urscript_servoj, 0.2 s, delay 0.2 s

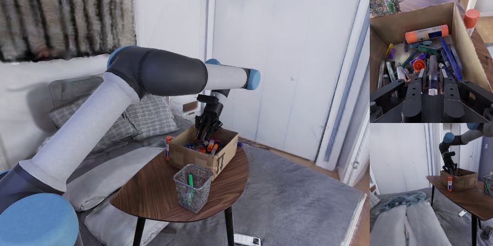R joints -185 -34 45 -60 -93 185, 661 65 90, -65 1 -76, 12 99 -9, 25. Camera -88 -359 544, 75 51 -42, 57 -82 1
servoj([-3.2286, -0.5927, 0.7832, -1.0517, -1.6164, 3.2231])
rq_move(180)

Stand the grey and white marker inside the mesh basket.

servoj([-3.2314, -0.5854, 0.8274, -1.1085, -1.6166, 3.2217])
